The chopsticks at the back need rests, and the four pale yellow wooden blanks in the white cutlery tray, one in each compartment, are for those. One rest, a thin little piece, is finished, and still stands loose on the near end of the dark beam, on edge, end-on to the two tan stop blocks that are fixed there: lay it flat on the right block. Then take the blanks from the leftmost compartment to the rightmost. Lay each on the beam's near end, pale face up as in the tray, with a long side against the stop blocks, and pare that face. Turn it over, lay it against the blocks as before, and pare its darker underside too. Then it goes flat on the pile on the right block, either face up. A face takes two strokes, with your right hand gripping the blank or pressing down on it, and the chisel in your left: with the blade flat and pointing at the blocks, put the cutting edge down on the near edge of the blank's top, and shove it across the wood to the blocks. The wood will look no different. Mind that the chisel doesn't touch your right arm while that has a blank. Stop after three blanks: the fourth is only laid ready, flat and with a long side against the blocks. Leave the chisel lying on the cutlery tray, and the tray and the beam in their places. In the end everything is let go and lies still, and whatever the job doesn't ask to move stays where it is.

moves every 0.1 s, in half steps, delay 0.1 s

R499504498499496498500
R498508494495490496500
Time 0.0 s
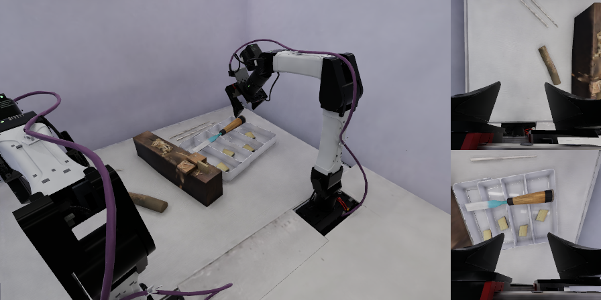C537 R518617473463582543576500565094 L401607360468576556574484565094

R487514492494464492468
R476520490493436486468
R464526493492404481477
R461528496492380478500
R462532494495368475500
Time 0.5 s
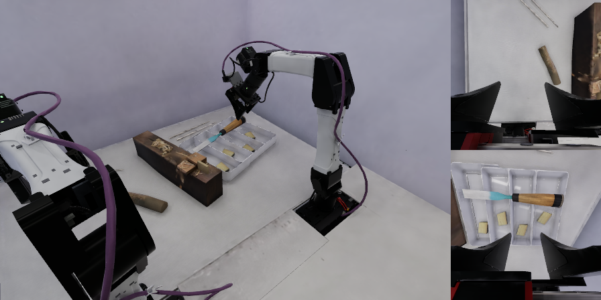C537 R515621472460587529556498583062 L401607360468576556574484565094

R467534491495362472500
R478536489497366461500
R486534487499372450500
R481532494512382440500
R474528501523388435500
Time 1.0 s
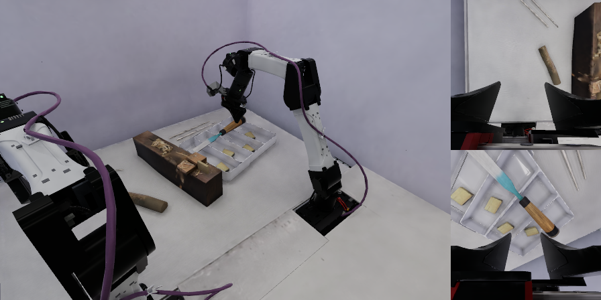C537 R509628478468595502487493599062 L401607360468576556574484565094

R469524512536402439500
R465520524546414447500
R481518515541436454500
R490514510537454462500
R493508497523472474500
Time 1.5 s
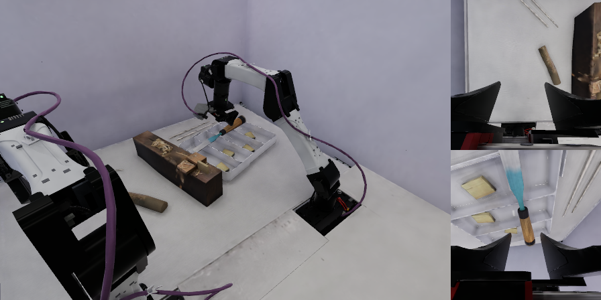C537 R501635480496599511436489576062 L401607360468576556574484565094

R493492490514484488500
R493472493509492499500
R498472494506494501500
R499472496504496499500
R499472496504496499500
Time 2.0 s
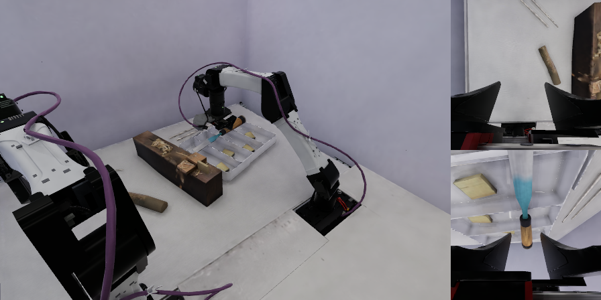C537 R500639479504599516429491570062 L401607360468576556574484565094

R498470494506496501500
R497470495504496502500
R497472495504496502500
R497474495
R499478496
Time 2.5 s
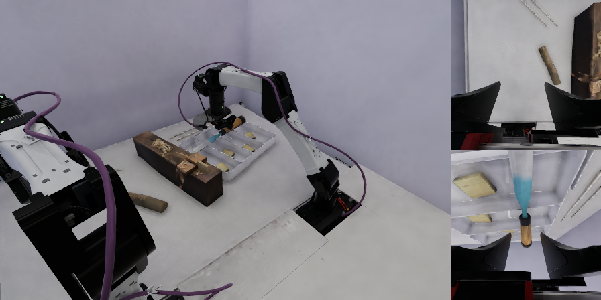C537 R500638479504598517429491569062 L401607360468576556574484565094

R501484497
R502494499
hold
R502508499
R503508501
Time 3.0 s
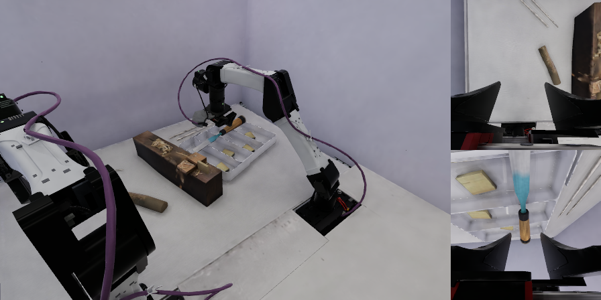C537 R500634479502598519428488568062 L401607360468576556574484565094

R502508499
R502508499
R502508499
R500508500
R500508500
R500508500
R501508502
R501510502
R496524508502500503500
R491538516503500505500
R492554520505498507500
R487550526508498509500
R493544525506500508500
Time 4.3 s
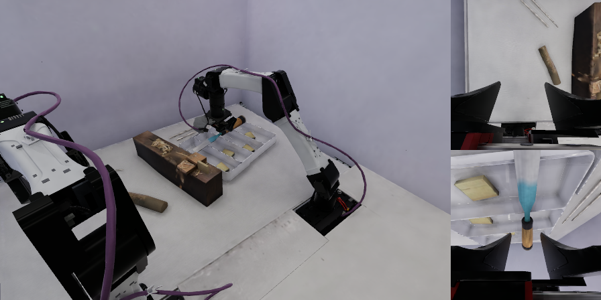C537 R500642478504598517427491568062 L401607360468576556574484565094

R495532521505500507500
R497518517503500505500
R504518512
R507512510
R507510510
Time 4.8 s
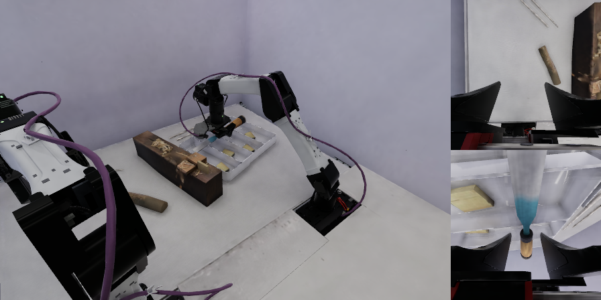C537 R500647479503598518427490567062 L401607360468576556574484565094

R504500512
R502496513
R504496512
R505496511
R504496509
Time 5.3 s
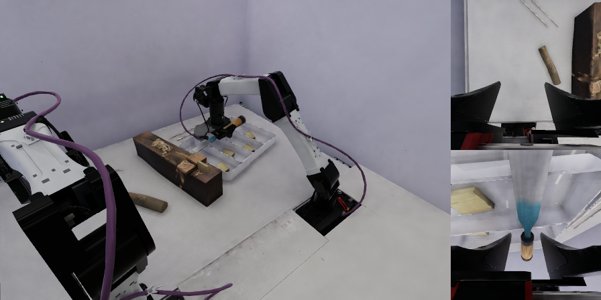C537 R500649479503598518426490567062 L401607360468576556574484565094

R505496507
R502494503
R498494501
R497492499
R497492499
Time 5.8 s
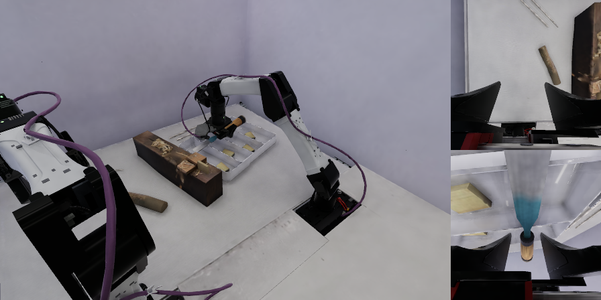C537 R501649480503598518427490568062 L401607360468576556574484565094

R499494498
hold
hold
hold
hold
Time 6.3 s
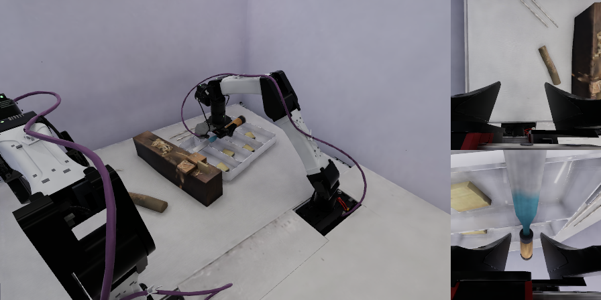C537 R501648481502598519427489568062 L401607360468576556574484565094

hold
R499502498499500498460
R499502498499500498460
R499502498499500498460
R499502498499502498474
R499502498499502498474
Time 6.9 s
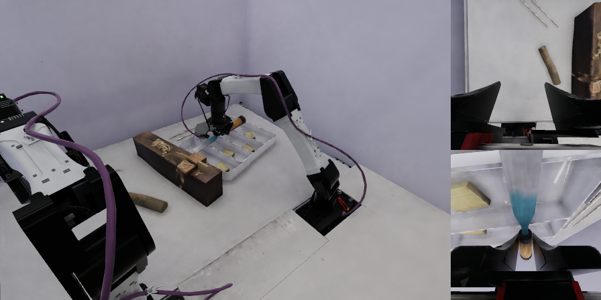C537 R500648481502598519427488567026 L401607360468576556574484565094

R500502500499502498474
hold
R499502503
R497502507
R497504507503502501490
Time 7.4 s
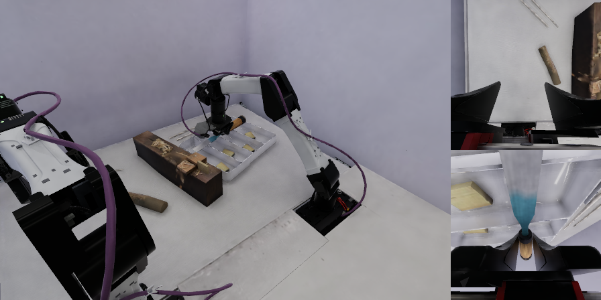C537 R500647480502598518427489568026 L401607360468576556574484565094

R504498499501502497490
R512490492497500495490
R516470489495500493490
R520452486495500493490
R508446494501500497490
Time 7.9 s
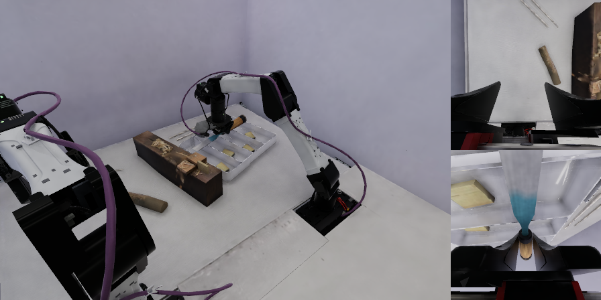C537 R501645480503599517427491568026 L401607360468576556574484565094

R498448501504500502490
R499464503
R501480502
R504492499
R503496498
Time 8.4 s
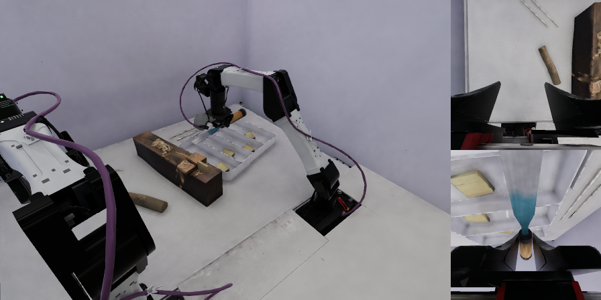C537 R500638480502598518427489568026 L401607360468576556574484565094

R503494501
R501494502
R501494502
R501494502
R501496502
R501494502
R501496502
R501496502
R501496502
R501494502
R502492499
R508490490502508499490
R512488482502518499490
R514486457496544505490
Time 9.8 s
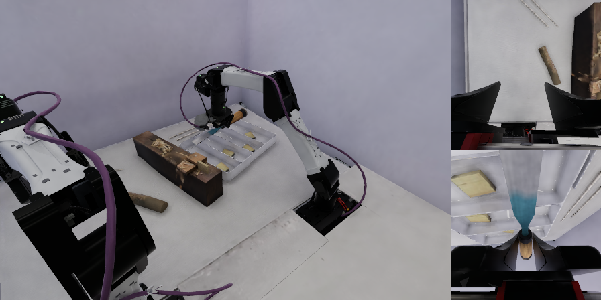C537 R501639480503598518429490569026 L401607360468576556574484565094

R511484432491566508490
R499474396485590517490
R486464371481608525490
R472442350481620532490
R464422338479626534490
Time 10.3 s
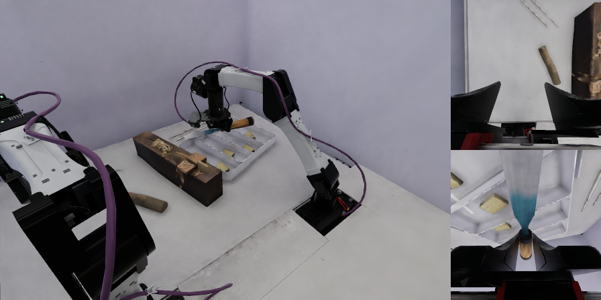C537 R501637469503599514464488593026 L401607360468576556574484565094

R453408333478628539490
R443402333478630542490 L499500498
R440398332478634542490 L503498498498496504500
R443396333475636541490 L509496496497492507500
R444400334473630538490 L534490493495490518469
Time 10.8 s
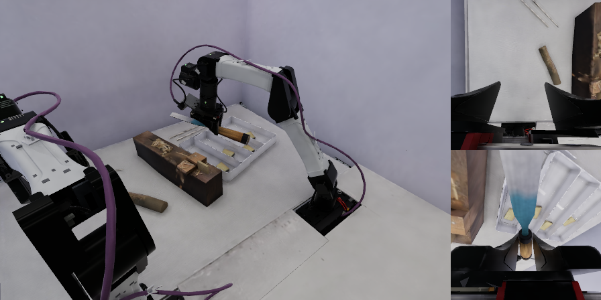C537 R491622442490599512537493593026 L401607360467577555574485566094

R450408335469624533490 L560482492495488525469
R439426345467598533490 L592470492498488536477
R429442352465576534490 L604458492501486543500
R424464365466548531490 L611460492502486545500
R418474374463526531490 L610464490501486543500
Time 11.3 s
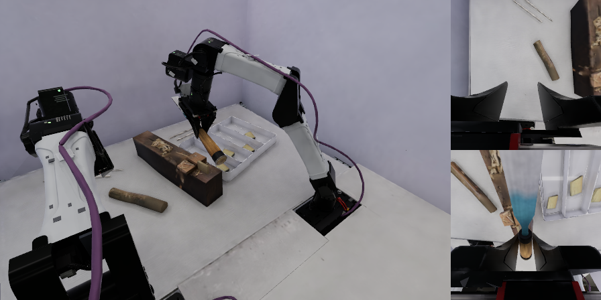C537 R480609417478597512580511558026 L416604361458573554577497564063

R406482388462508533490 L605472486501484543500
R395490397462498536490 L602476486501484543500
R394506410461494534490 L603472484502488545500
R396522416462490529490 L604462489506490547500
R410536429463488521490 L610450497509496548500
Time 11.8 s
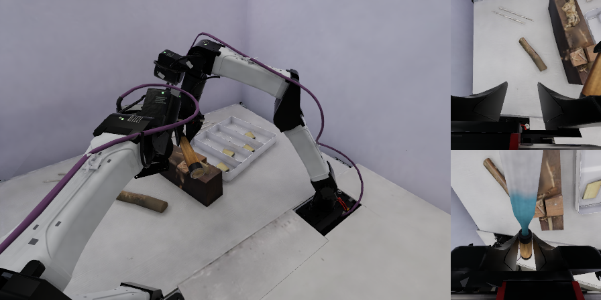C537 R466605399463593500582533547026 L448600364448560560583519553063

R425546437466486514490 L613446502511502548500
R449546450472488505490 L603452509512506543500
R464542459477490501490 L592458514513508537500
R473528465482492502490 L558470528514508527500
R477522467482492502490 L534478542515508519500
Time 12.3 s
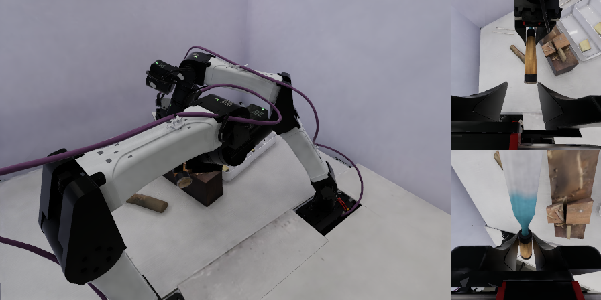C537 R459610394459591491580540545026 L476596367444548567582536544063

R479518466485492503490 L495492549514506513500
R479514466485492503490 L474500557513504508500
R480514468485492503490 L447514546508498512500
R478514469485492503490 L438510533507494510500
R481514472485494503490 L456500518506496508500
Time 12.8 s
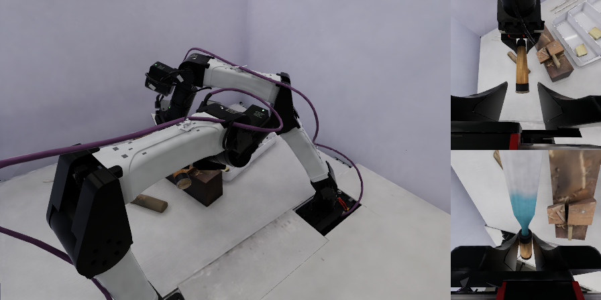C537 R458611394459591490579541545026 L475599375443543570582539543063

R486510476488494504490 L471494508505498507500
R491504484492496503490 L485490503503500505500
R499498491 L487490499
R501494497 L486490497
R503496501 L485490496
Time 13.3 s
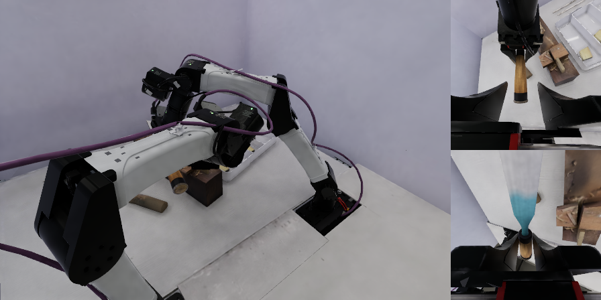C537 R456613390458589484577544545026 L472600377442542570581539543063

R504496502 L485490496
R504496502 L485492496
R504498502 L489494498
R504498502 L493496500
R504498502 L496498501
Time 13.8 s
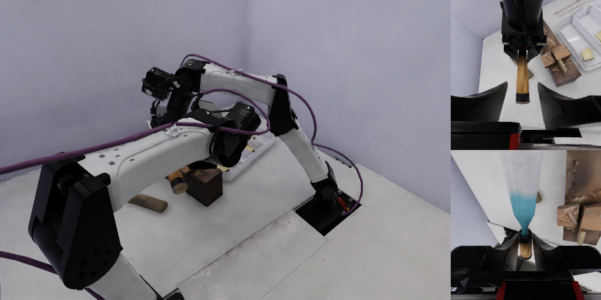C537 R456613390458589483577545545026 L471599376442542570581539544063

R504498502
R504498502
R504498502
R504498502
R504496502
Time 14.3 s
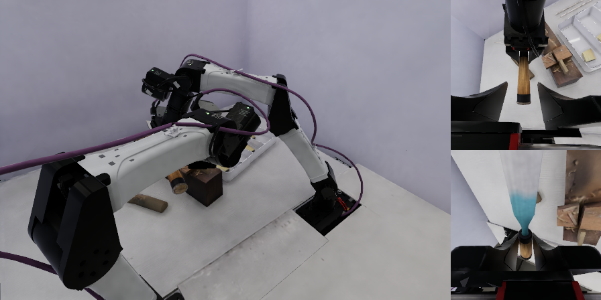C537 R456613390458589483577545545026 L470599376441540570580540544063

R502496503
R502496503
R501494502
R501496502 L505502511502502499500
R501496502 L509502520505504497500
R501494502 L497518531505504497500
R499494503 L485532537505504497500
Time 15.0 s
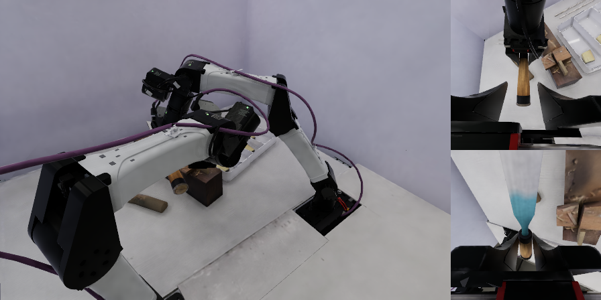C537 R456614390459590483578544545026 L470599378441539571580540545063

R499494503 L468548534
R499494503 L466552531503504493500
R498494501 L475540524503506493500
R498494501 L486528519502506492500
R498494501 L501516516502508492500
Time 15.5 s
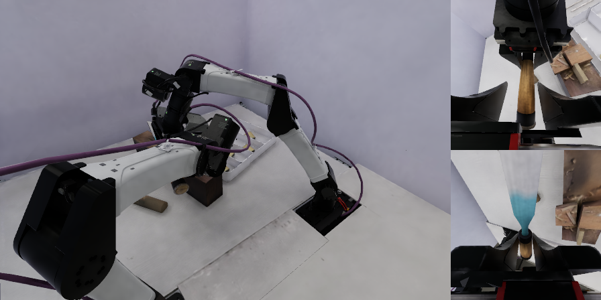C537 R456614390459590483578543545026 L460609381437539568577543547063

R498494501 L507510510500508493500
R498494501 L510504508500506493500
R498494501 L512502506500506493500
R497494499 L511500505502506492500
R498494501 L511500505502506492500
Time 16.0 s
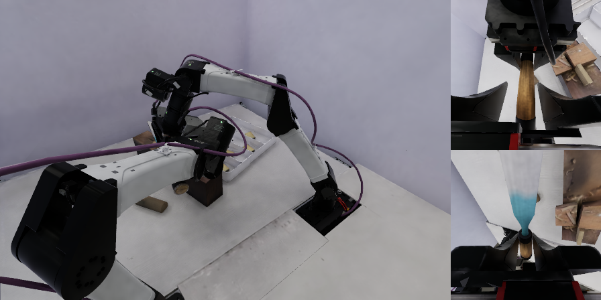C537 R456614390459590484578543545026 L459611381438539568577543546063

R498494501 L511500505500506493500
R498494501 L511502505500506493500
R498494501 L511502505501506494500
R497496499 L508500504501504494500
R498496501 L504498502
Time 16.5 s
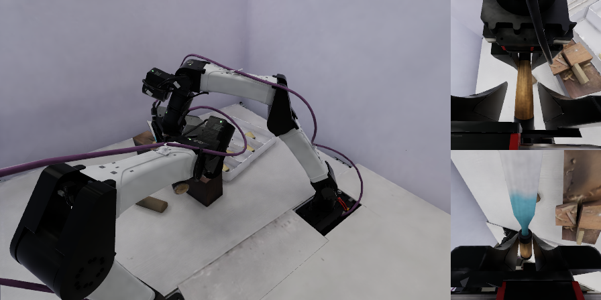C537 R456614390459590484578544545026 L460611382440540569579541545063

hold
hold
hold
hold
L500500500501498502460
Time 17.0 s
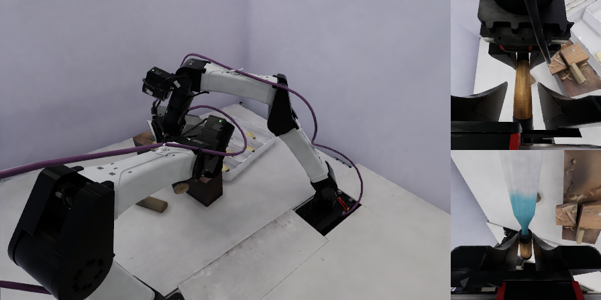C537 R456613390459590484578544545026 L461611382441541570580540544063

L500500500501498502460
L500500500501498502460
L499498498499498503468
L499498498499498503468
L499498498499498503468
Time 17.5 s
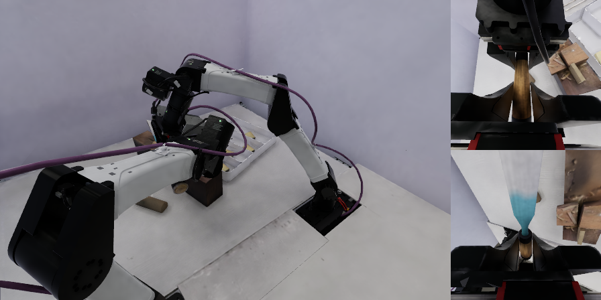C537 R456613390458589483578544545026 L461611382442541570581539544033

hold
hold
hold
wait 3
R502502499499502498540
R503502501499502498540
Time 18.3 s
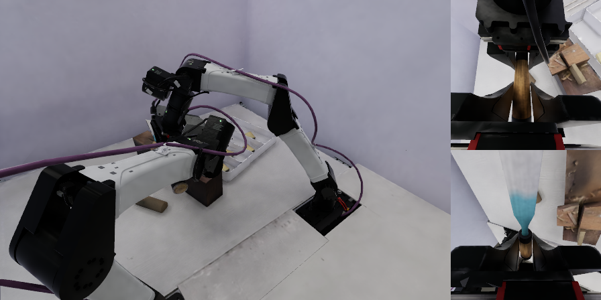C537 R456613390458589483577545546027 L461611382441541570580540545033

R503502501499502498538
R500508500 L501492504
R500518500498500494500 L503488508508500497490
R499520498498500494500 L503488508508500497490
R500522500498500494500 L503488508508500497490
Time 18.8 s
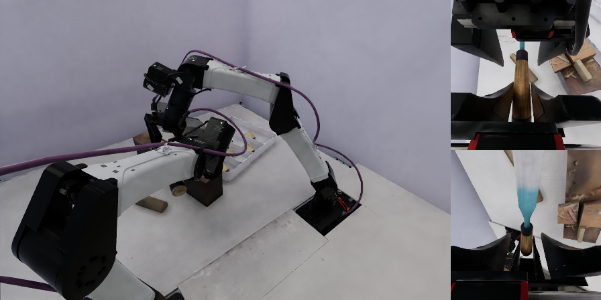C537 R456610390456588484576546546066 L460613381440542568579543543033

R502522499499500491500 L503488508508500497490
R504518499499500491500 L503490508507500495490
R523506501496500488500 L502494503507500495490
R540494502496500483500 L501498497505500497490
R548474503497500485500 L501512480504500495490
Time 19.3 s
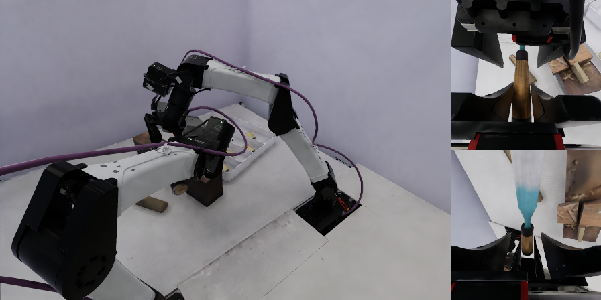C537 R457610390457589484577545545066 L460612382440541569579541545033

R547458504496500488500 L498526465500498493490
R527468515504496495500 L506542431494496485490
R510484522510494500500 L515554405487496477490
R520512525523468499500 L532552374482500466490
R532524529537444497500 L539546352479500456490
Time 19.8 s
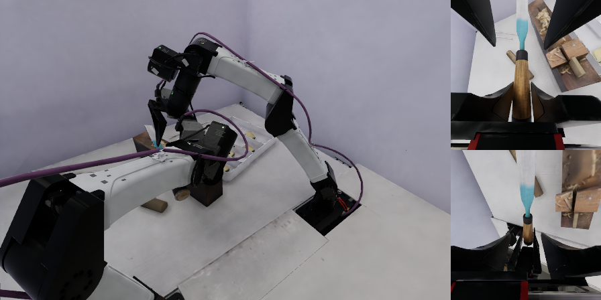C537 R460600390455588484575547547066 L463613376443543570582532547033

R532526536552412508500 L541540338475504447490
R527526542561388518500 L539536332473506443490
R538536542558368521500 L527532331471506444490
R546526539554358526500 L521530330468508447490
R558514535545350523500 L509528341469510451490
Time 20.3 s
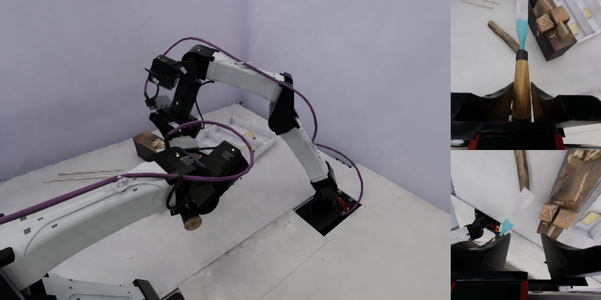C537 R468608394464592483539532586066 L474613352468560573592502539033

R565514531539344517500 L502526351469512456490
R552520530539344514500 L494524382471512469490
R551534528541348506500 L494524410475512481490
R545536520537370501500 L487524443478506496490
R538530513533392499500 L487524463482502505490
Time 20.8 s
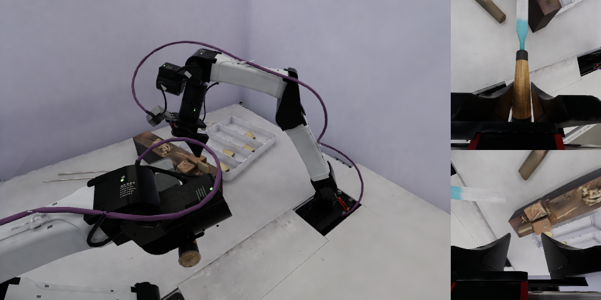C537 R476614401475594477458511590066 L479612332498569572593475526033

R531520503525426497500 L487522475484500509490
R524508493517454496500 L485520479485500510490
R518496488511474498500 L487520477485502510490
R518492488506484498500 L485520479486502512490
R517490493503490498500 L488518482486502512490
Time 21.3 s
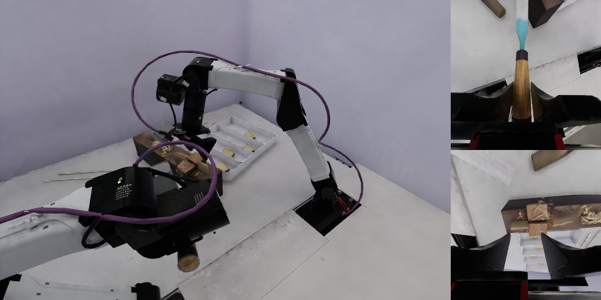C537 R478618402484596479430504571066 L479613330499571571593473527033

R518490495503492498500 L489514488490500510490
R518490495503492498500 L493510493495500506490
R518490495503494498500 L496506498
R515492494502494499500 L497502499
R514494495
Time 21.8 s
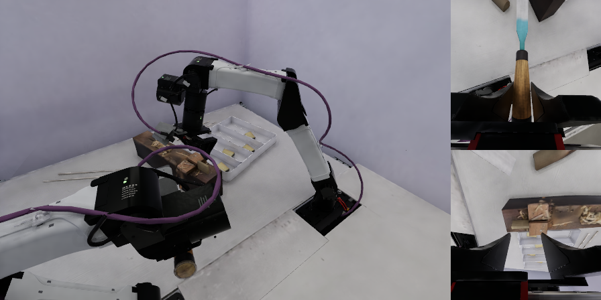C537 R479618402484597480428503569066 L477615328497575567594479528033

R508498497
R503504501
R500506500
R497506499
R497504499
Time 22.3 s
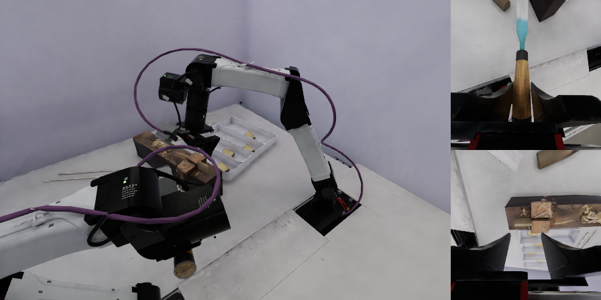C537 R481617401485597480427503568066 L477615328497575567594479528033

R496504501
R497504499
R497502499
R497502499
hold
hold
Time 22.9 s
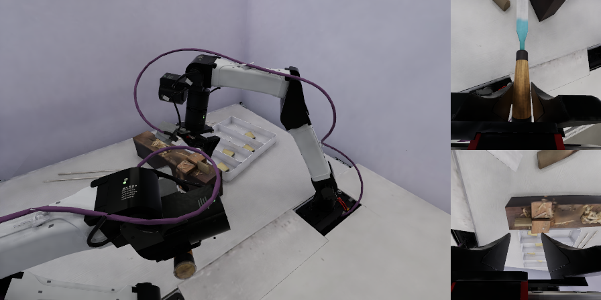C537 R481617401485597480427503568066 L477615328497575566594479528033

hold
R499502498
R501504497500498500500
R498508494501496502500
R497516492501494504500
R495524493502494506500
R491524497501496509500
R488516501502496513500
R488514501502498513500
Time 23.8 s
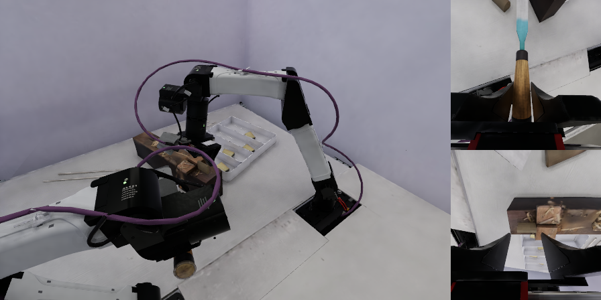C537 R482623399490597479426506567066 L477615328497574567594479528033

R493512500501498512500
R496508501501498509500
R497502499500498507500
R500502500
hold
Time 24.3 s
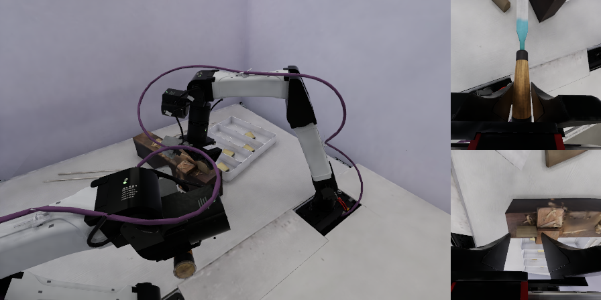C537 R483626399487597479426505567066 L477615328496574567594479528033

hold
hold
hold
hold
hold
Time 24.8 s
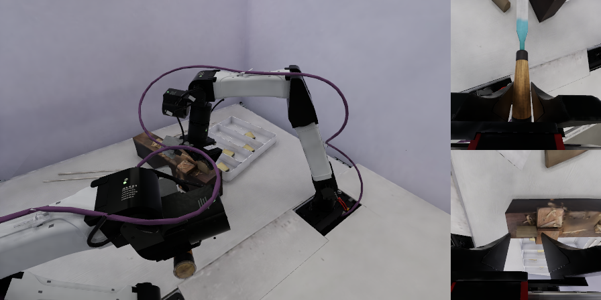C537 R483626399486597479425503566066 L477615328496574567594479528033

hold
hold
R497502499500500500467
R497502499500500500467
R500500500499500498475
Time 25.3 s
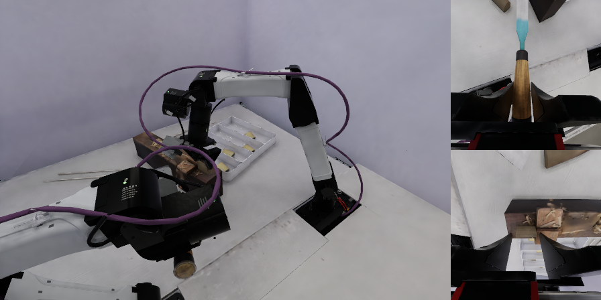C537 R482626400485597480425502566051 L477615328496574567594479528033

R503500498499500498491
R503500498499500498491
R502500499499500498491
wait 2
R502498499
R503496498
R513482494499500496490
R523468491499502491490
R518450490493508497490
R504438488489514505490
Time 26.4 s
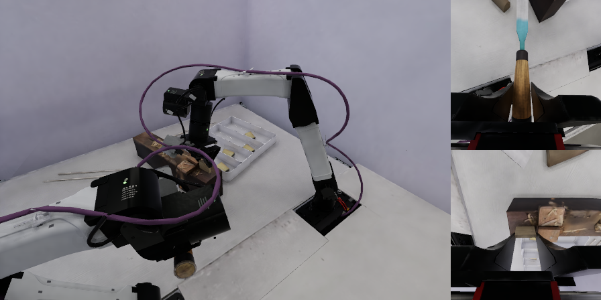C537 R484624399487597479425504566043 L477615328497574567594479528033

R480442489477530523490
R462442494468546539490
R452442504462568561490
R442432518457586578490
R444424531458598594490
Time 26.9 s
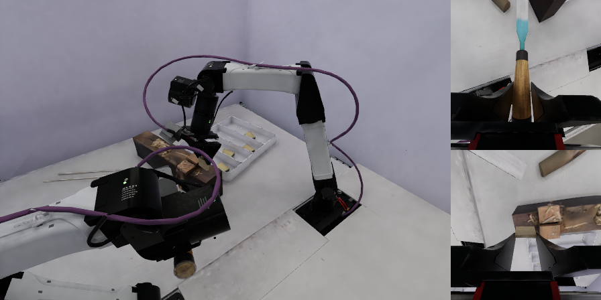C537 R483620397472591470439507579043 L477615328497574567594479528033

R438414538462604607490
R440416551471608613490
R442414564480612616490
R451416580491618618490
R465414590500624619490
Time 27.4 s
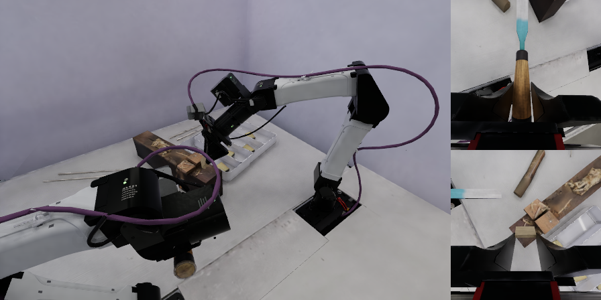C537 R484617399428567483482505598043 L477615328497574567594479528033

R475406583511624621490
R483396577517624624490
R488396571523614618490
R497402566526608611490
R497434556524592591490
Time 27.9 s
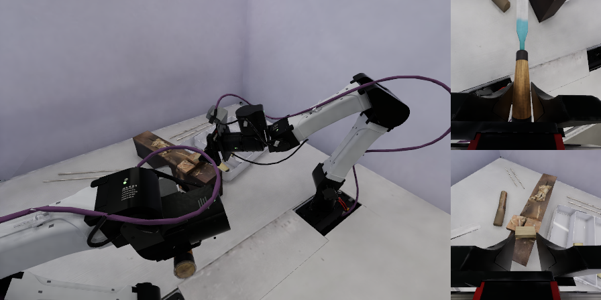C537 R479617407409524535536498593043 L477615328497574567594479528033

R500464542523578572490
R502482530516558552490
R505492521511540536490
R512484521504528531490
R515476519500518529490
